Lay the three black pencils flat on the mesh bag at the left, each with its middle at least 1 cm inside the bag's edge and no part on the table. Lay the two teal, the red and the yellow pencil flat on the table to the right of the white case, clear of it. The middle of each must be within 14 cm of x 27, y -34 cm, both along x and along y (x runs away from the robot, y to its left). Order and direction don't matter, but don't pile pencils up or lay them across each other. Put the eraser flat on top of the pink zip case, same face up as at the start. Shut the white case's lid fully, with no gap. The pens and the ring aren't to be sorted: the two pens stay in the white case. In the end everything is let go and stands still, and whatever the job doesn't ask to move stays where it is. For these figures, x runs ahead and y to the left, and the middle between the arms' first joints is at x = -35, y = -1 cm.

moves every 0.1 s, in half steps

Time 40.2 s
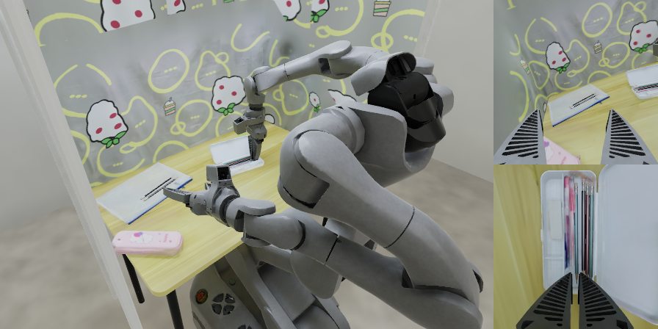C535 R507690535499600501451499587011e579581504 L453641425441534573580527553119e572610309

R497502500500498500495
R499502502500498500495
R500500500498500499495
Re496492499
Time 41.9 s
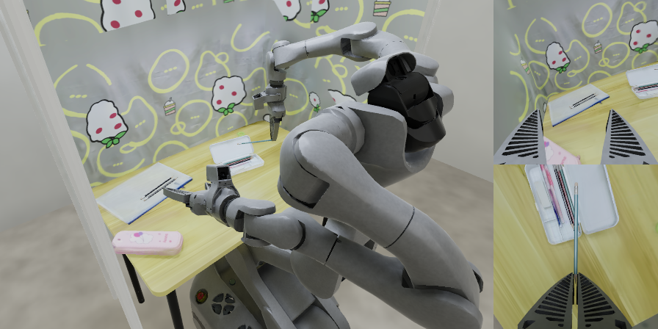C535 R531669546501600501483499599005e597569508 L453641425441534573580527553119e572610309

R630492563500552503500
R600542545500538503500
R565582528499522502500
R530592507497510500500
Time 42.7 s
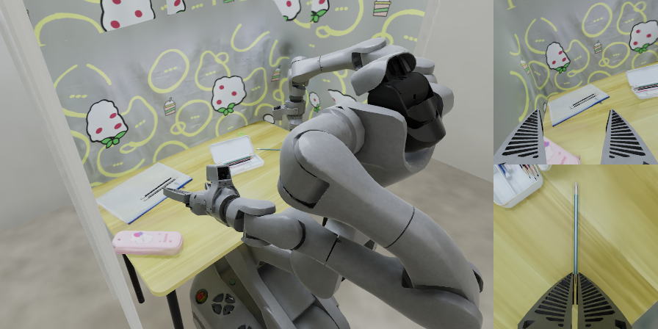C535 R550690555501600501506499600005e607580507 L453641425441534573580527553119e572610309

R491506498
R492498501499500502514
R493498499499500502513
R494498500502500501508
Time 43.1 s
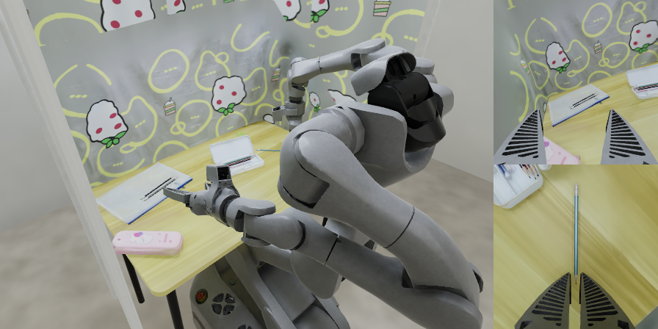C535 R550690555500600501506499600016e607580507 L453641425441534573580527553119e572610309

R494498500
R497498497
hold
R496472499
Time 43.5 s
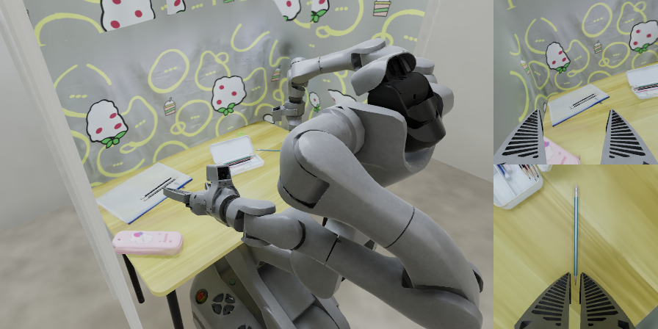C535 R549690554500600501506499600017e607580507 L453641425441534573580527553119e572610309

R494448498
R466448487500488500523
R445464475500476500523e472464505
R416480460502466501513e455472504
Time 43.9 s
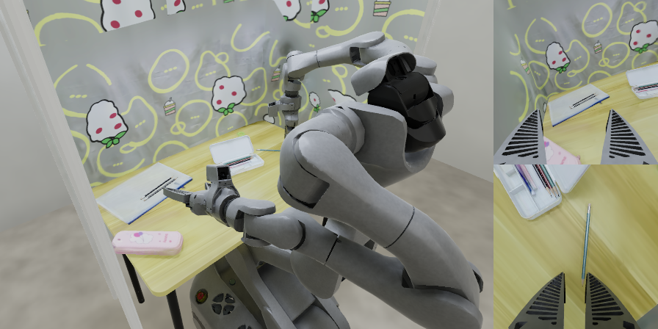C535 R542682550500600500496500600038e604575508 L453641425441534573580527553119e572610309

R398484456503464503500
R401494450503462500500
R403498450501462498500
R405500449500462500500
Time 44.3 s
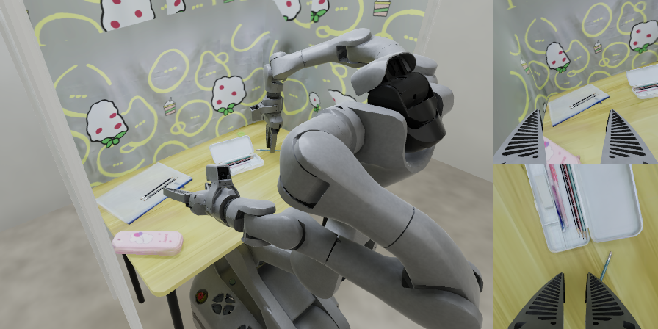C535 R522680540499600500471500596039e592573508 L453641425441534573580527553119e572610309

R405500451500462500500
R418506457501466498500
R430510462503472500500
R461520478501484498500
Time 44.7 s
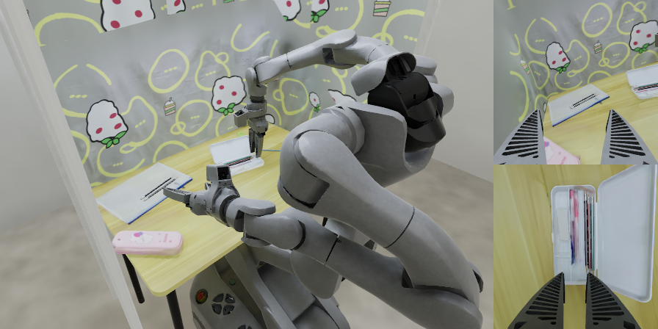C535 R507681532499600500452499588039e581573506 L453641425441534573580527553119e572610309

R486528491500494500500
R497520500
R499508502
hold
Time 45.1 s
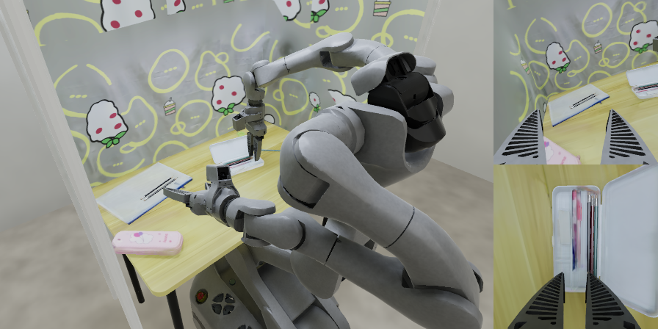C535 R506684531499600500451500587039e579575505 L453641425441534573580527553119e572610309

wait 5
R499512502
R499524502501500498500
R500522500
R500514500
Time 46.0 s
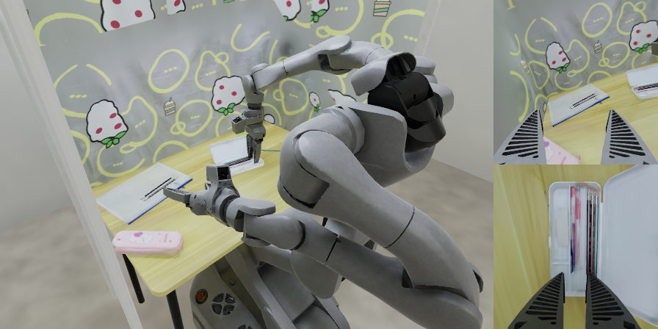C535 R506688532500600501451499587039e578577504 L453641425441534573580527553119e572610309

R500508500
R500506500
R500504500
R500504500
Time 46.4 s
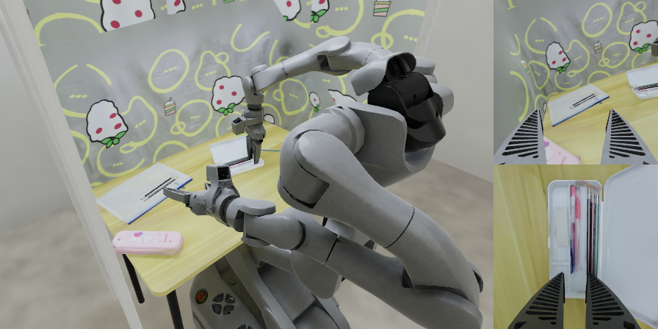C535 R506688532500600501451499587039e578577504 L453641425441534573580527553119e572610309

hold
hold
hold
hold
R503502500500500500487
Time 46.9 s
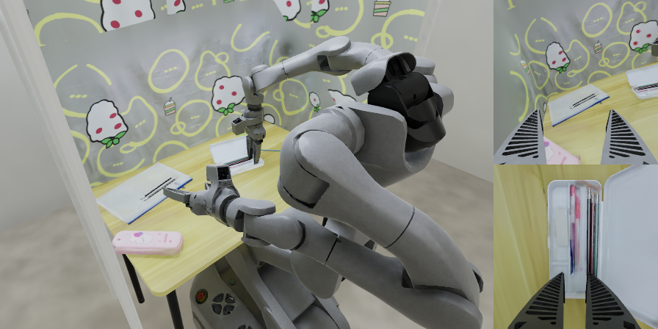C535 R505689532500600501451499587036e578578504 L453641425441534573580527553119e572610309

R504502501500500500487
R505502497498500499494
R505502497
R505492497
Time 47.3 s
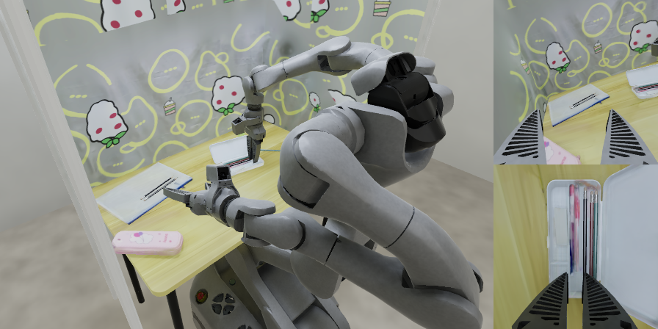C535 R506688532500600501451499587026e578577504 L453641425441534573580527553119e572610309

R505480497
R504478498
R506484502
R501496517
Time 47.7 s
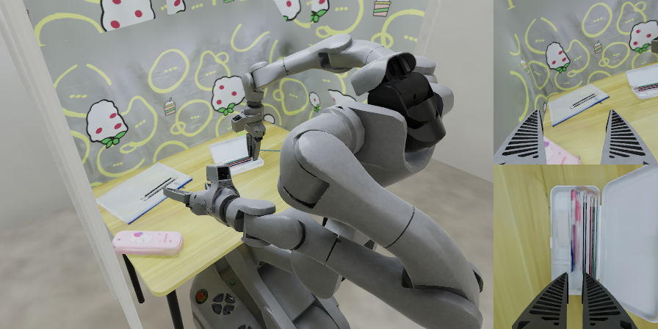C535 R505685532499600501450499587026e578576504 L453641425441534573580527553119e572610309

R499502533
R499510523500500500486
R502518504500500500486
R504514498500500500495
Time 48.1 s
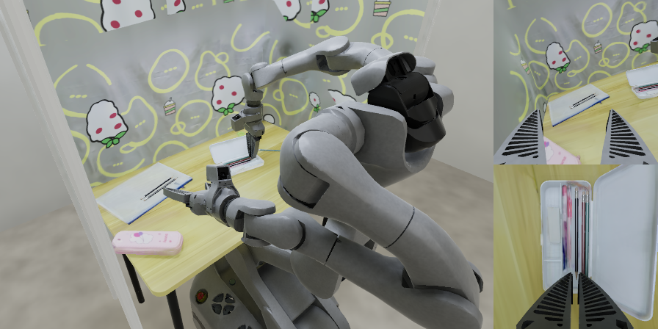C535 R505687536499600501451499587010e577577504 L453641425441534573580527553119e572610309

R503506500
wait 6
R504504501
R506508502500498497500
R503508503
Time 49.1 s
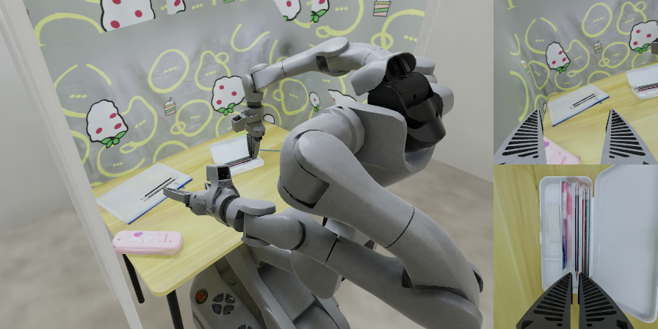C535 R505688536500600501450499587011e577578504 L453641425441534573580527553119e572610309

R500508500
R500508500
R500506500
R500506500
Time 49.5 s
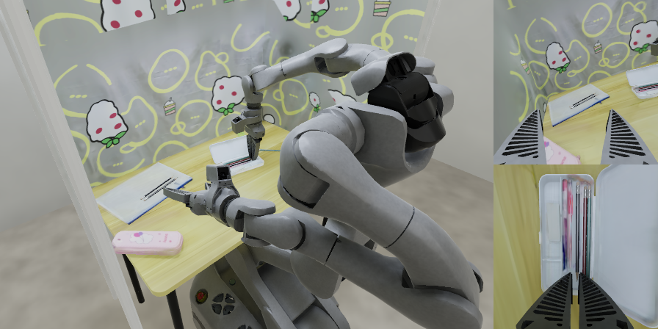C535 R505689536500600500450500587011e576579503 L453641425441534573580527553119e572610309

R499504502
R499504502
R499504502
hold
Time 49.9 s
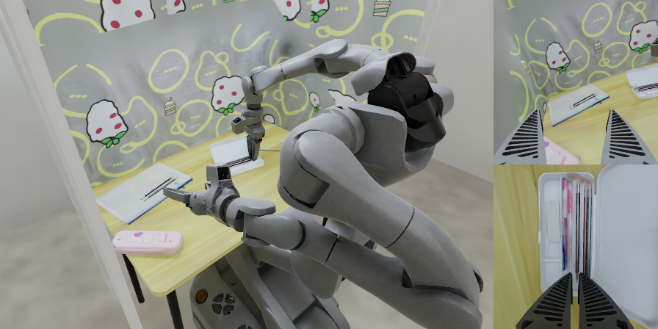C535 R505690536500600500450500587011e576579503 L453641425441534573580527553119e572610309

hold
R499500504502500501495
R500500506502500501495
R502500501500500500495
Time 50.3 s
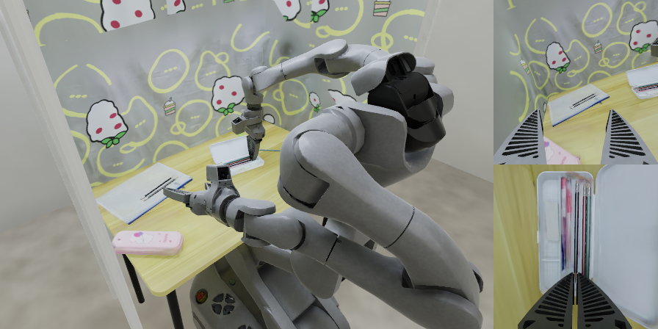C535 R505690536500600501450499587004e576579503 L453641425441534573580527553119e572610309

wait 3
R500500500500500500507
R502488501
R503478503
R493458499
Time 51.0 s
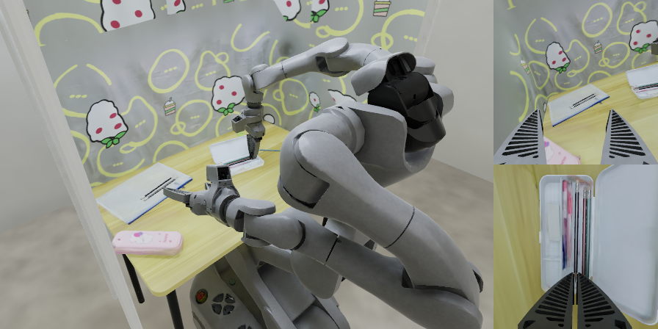C535 R505687536500600501450499587004e577578504 L453641425441534573580527553119e572610309

R485444496502498501500
R444460471511490509500
R406480450516484516500
R388492434517480517500
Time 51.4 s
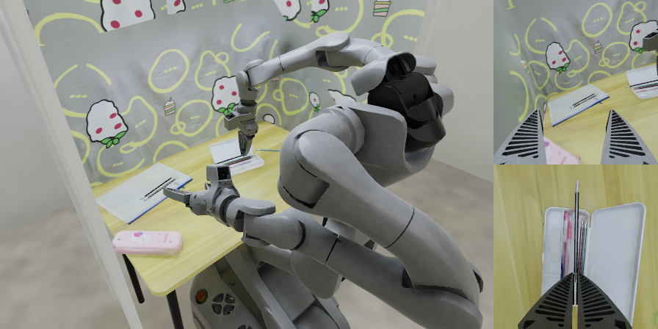C535 R492681531492599509444488582004e574574503 L453641425441534573580527553119e572610309

R385498432517480517500
R386502425517478517500
R386504425517478517500
R383502425517478517500
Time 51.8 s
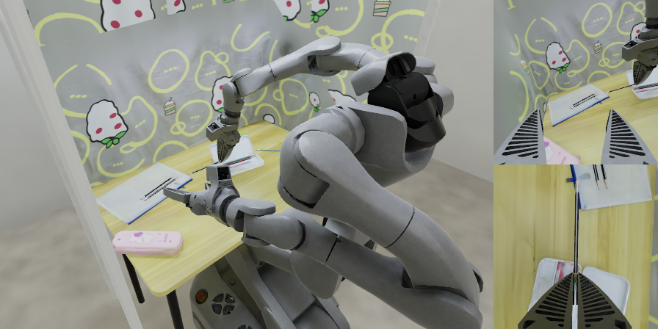C535 R469681518478595520435470570004e565578498 L453641425441534573580527553119e572610309

R383502425517478517500
R383502425517480517500e445542454
R383502428519480518500e444544448
R399510431517482514500
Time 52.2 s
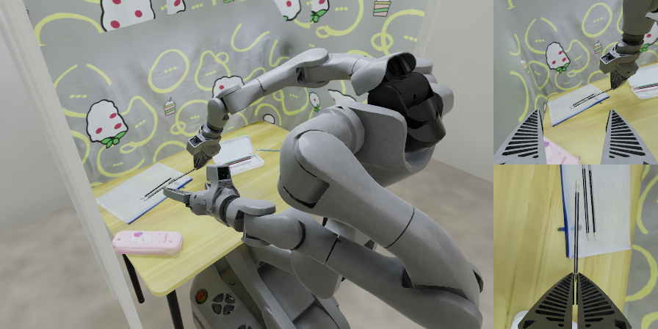C535 R445681505463588528431453555004e555584490 L453641425441534573580527553119e572610309

R407510437515482513500
R434516457508488509500
R461526472503494505500
R478528489
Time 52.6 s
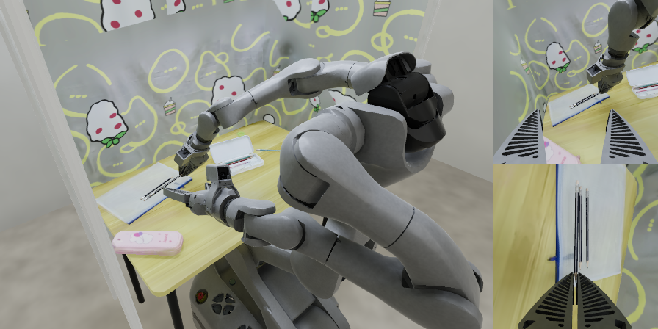C535 R433684498456584530430446547004e549589482 L453641425441534573580527553119e572610309

R485532490
R491520495
R495508496
R500500500500500500514
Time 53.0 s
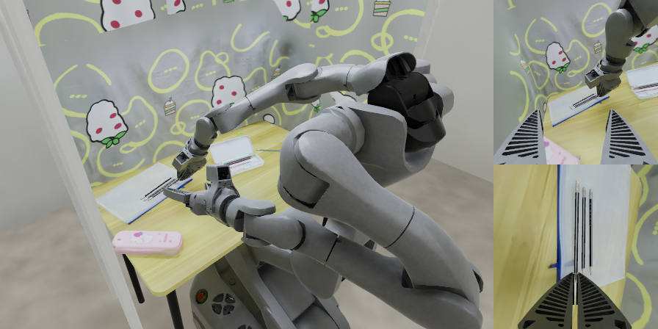C535 R431687497455584530430446547007e547592479 L453641425441534573580527553119e572610309

R500500500501500498514
R500500500501500498508
hold
hold
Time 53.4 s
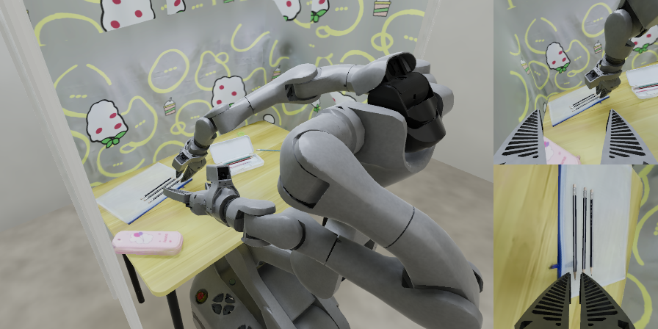C535 R431687496456584530430446547017e547591479 L453641425441534573580527553119e572610309

hold
R513480503
R526462503
R550464521493506496531
R570472538488514493531
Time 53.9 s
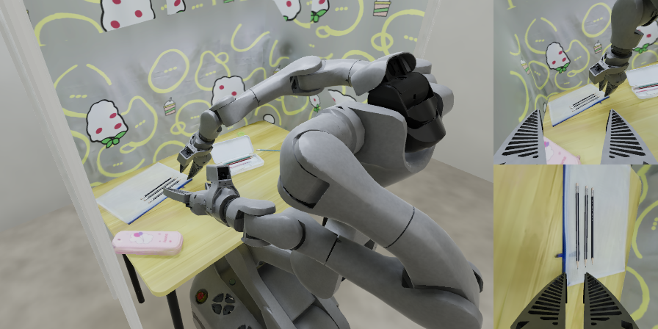C535 R439682498459586529429450550038e552587486 L453641425441534573580527553119e572610309

R597482555483520486517
R613488561481522482500
R617488569482522485500e561478551
R618488568482522485500e562482547
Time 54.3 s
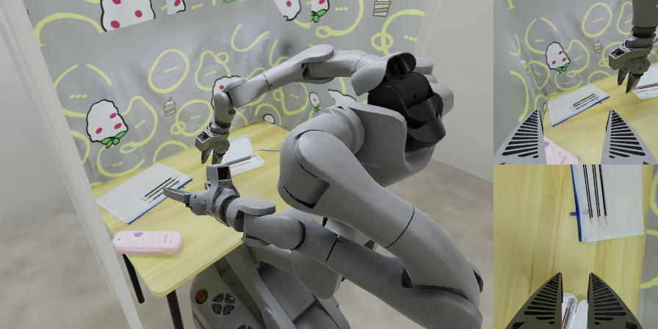C535 R462681510473594522432466565047e562581496 L453641425441534573580527553119e572610309

R621490570480524483500
R620490569480524483500
R618494565481522482500
R613494564482522485500
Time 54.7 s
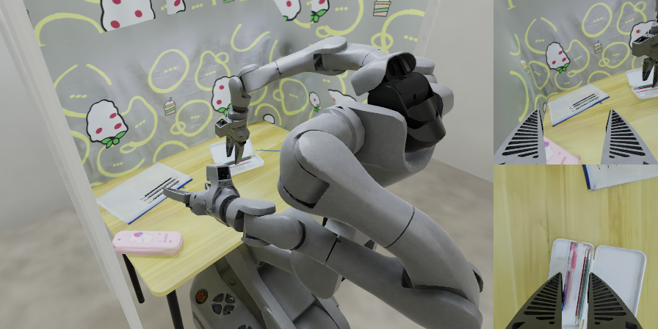C535 R486680522489599512440484578047e573577502 L453641425441534573580527553119e572610309

R601496557483520486500
R594500550485518487500
R572504539488514490500
R555510531491512492500
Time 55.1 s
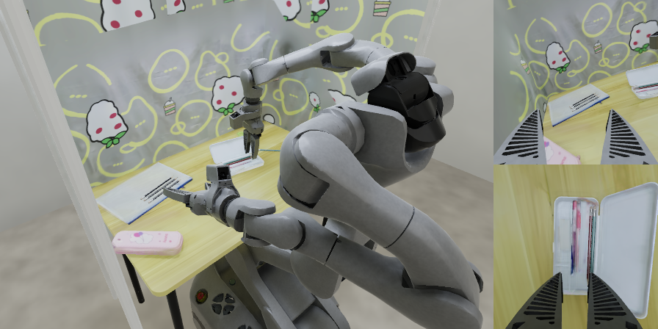C535 R504681531499600502449497586047e579576505 L453641425441534573580527553119e572610309

R530518517495506496500
R512526507
R504520501
R503510500
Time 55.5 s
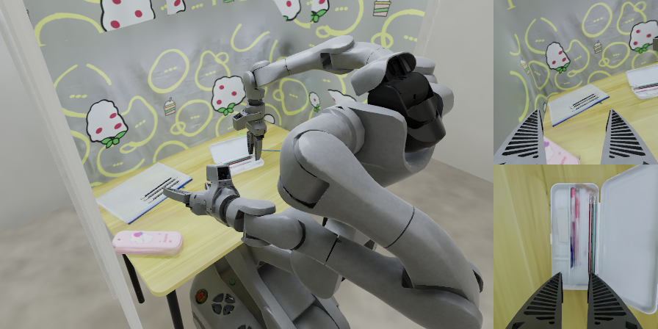C535 R507684533500600501450499587047e580577505 L453641425441534573580527553119e572610309

hold
hold
R502516501
R502528501
R501524498
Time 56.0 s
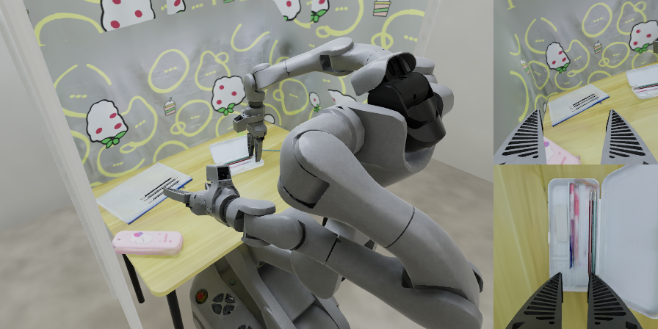C535 R507687533500600501450499587047e580579505 L453641425441534573580527553119e572610309

R500516497
R498508499
R497506500
R497504500
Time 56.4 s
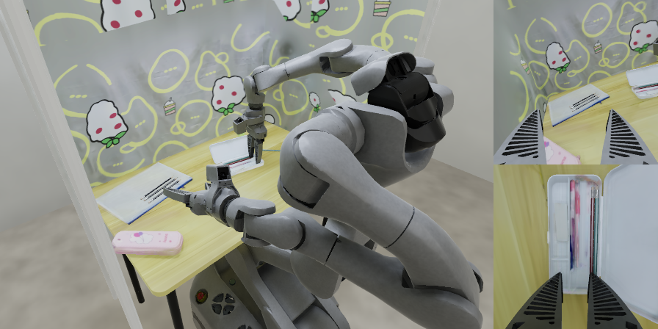C535 R507688533500600501450499587047e580580504 L453641425441534573580527553119e572610309

R497506497
R497504497
R498504499
R498504499
R498504499
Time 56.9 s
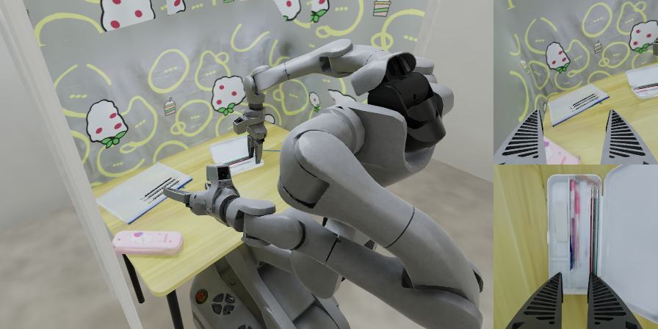C535 R507689533500600501450499587047e580580504 L453641425441534573580527553119e572610309

R498504499500502500483
R501504498500502500483
R502504494497500500493
R501502493
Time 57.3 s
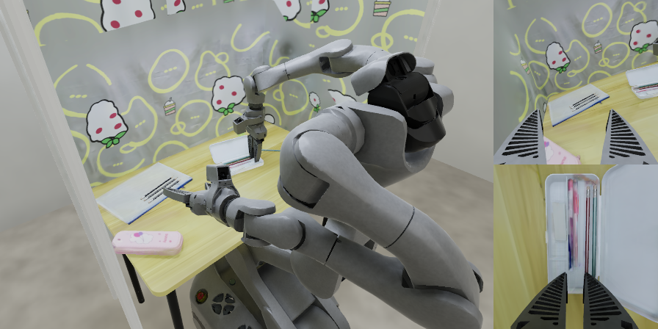C535 R507689534500600502450498587029e580580505 L453641425441534573580527553119e572610309

R502490491
R502478491
R501478496
R498484499
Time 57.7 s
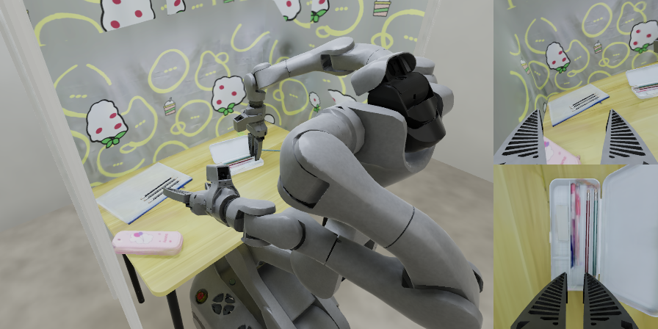C535 R507686533500600501450499587030e580578505 L453641425441534573580527553119e572610309

R488494514
R480502527
R485512518500500500482
R496518502500500500482
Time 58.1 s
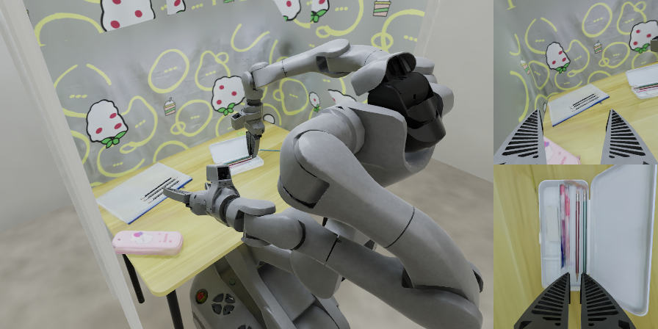C535 R505686537499600501451499587014e577579504 L453641425441534573580527553119e572610309

R500512497500500500493
R498504499e494494498
Re493492499
R492494501
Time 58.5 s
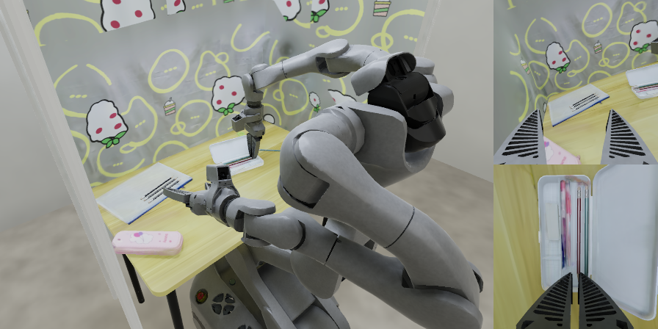C535 R505688537500600501451499587011e577579504 L453641425441534573580527553119e572610309

R493496499
R497500497
hold
R496502499
R493504502
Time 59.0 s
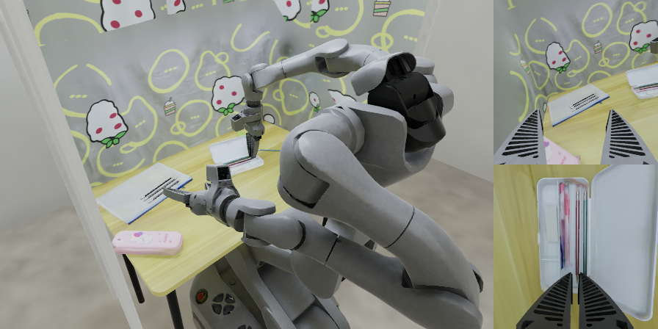C535 R504687537499600501451499587011e576579503 L453641425441534573580527553119e572610309

R496508502
R500510497
R503510497
R501508498
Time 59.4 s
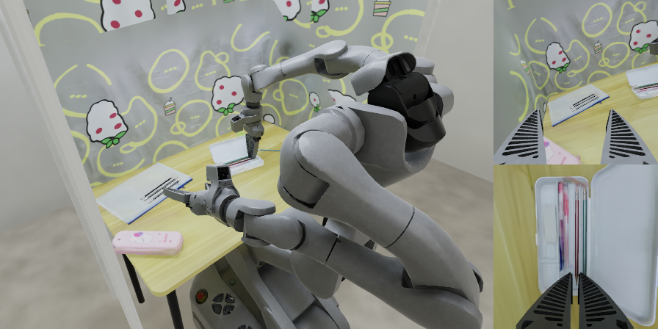C535 R504689537499600501451499587011e576580503 L453641425441534573580527553119e572610309

R500506500
R500506500
R500506500
R500506500
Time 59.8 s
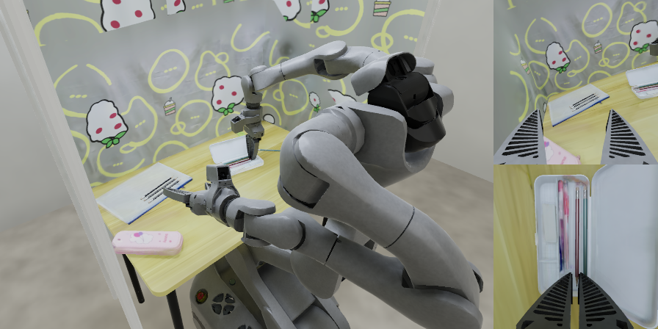C535 R504690537499600501451499587011e576581503 L453641425441534573580527553119e572610309

hold
Re493492499
R499502502500500500495e491492498
R497498503500500500495
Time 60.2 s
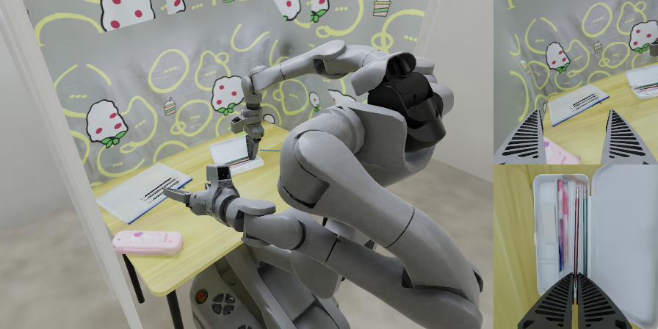C535 R504690537499600501451499587005e575580503 L453641425441534573580527553119e572610309

R499500502500500500495
hold
hold
R500500500500500500507
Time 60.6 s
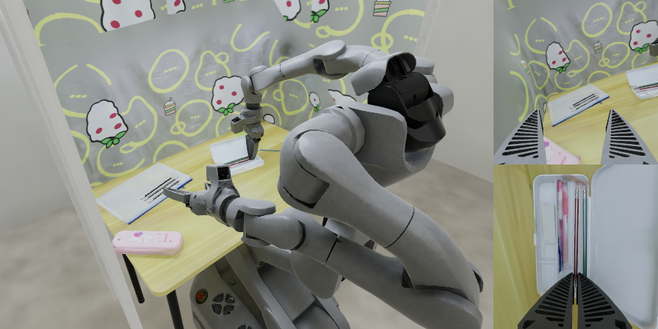C535 R504690537499600500451499587005e575580503 L453641425441534573580527553119e572610309

hold
hold
hold
hold
R499488502
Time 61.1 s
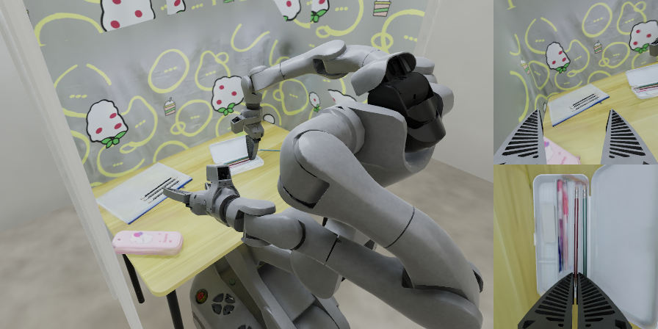C535 R504690537499600501451499587005e575579503 L453641425441534573580527553119e572610309

R497478500
R502456501
R507438504
R537430521500514500500
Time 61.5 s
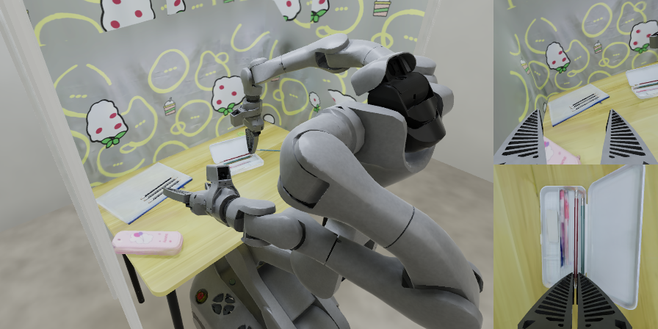C535 R505681538499600500452499588005e577574504 L453641425441534573580527553119e572610309

R568434534500526500500
R597442550501538498500
R611450557501542498500
R622470560500542500500
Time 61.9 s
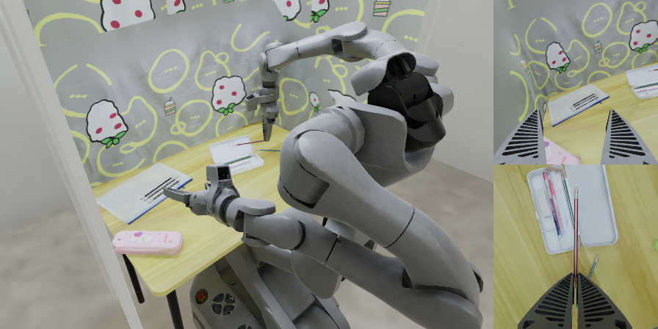C535 R523670547500600501475499597005e590567507 L453641425441534573580527553119e572610309

R626486559500542500500
R627502557500544500500
R624512555500546500500
R587552536500530500500
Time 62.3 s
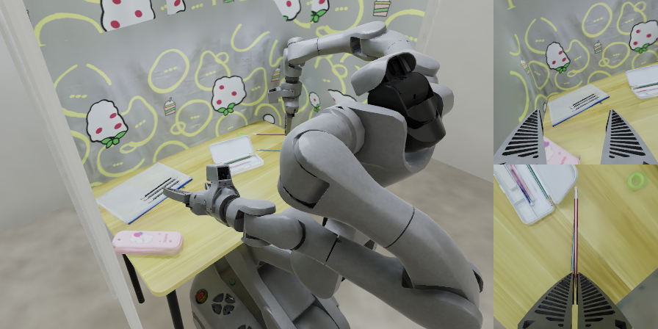C535 R546672559500600501503499600005e604569508 L453641425441534573580527553119e572610309

R550588518498512499500
R520586501
R508568496
R498548496
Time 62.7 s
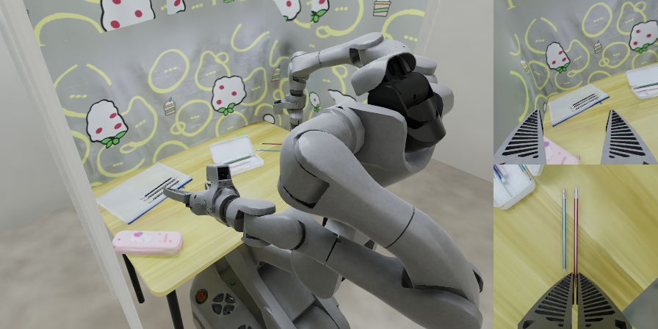C535 R551686560501600501506499600005e605576508 L453641425441534573580527553119e572610309

R498540496
R495522496
R497508495
R496500499502500501514
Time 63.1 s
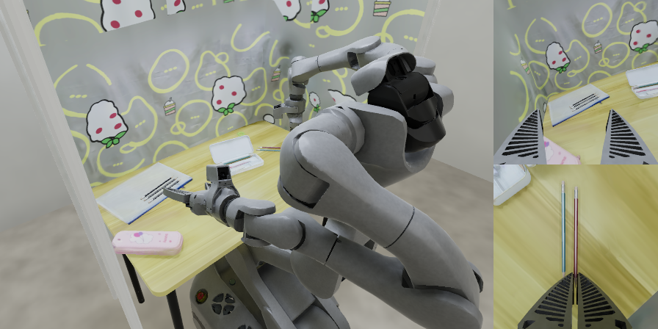C535 R551690560501600501506499600007e604578508 L453641425441534573580527553119e572610309

R497500497500500500513
R500500497499500502508
hold
hold
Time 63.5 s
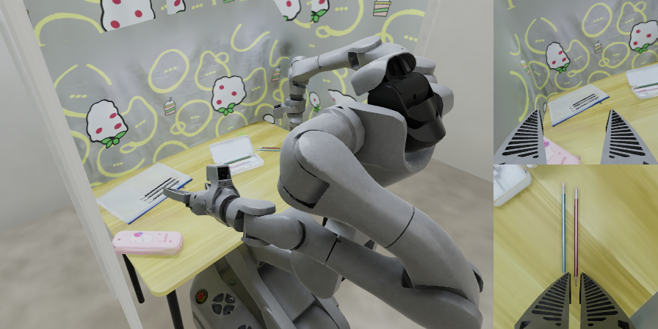C535 R551690560500600501506499600017e605578508 L453641425441534573580527553119e572610309

hold
R498476499
R497454497
R478450489503492500540
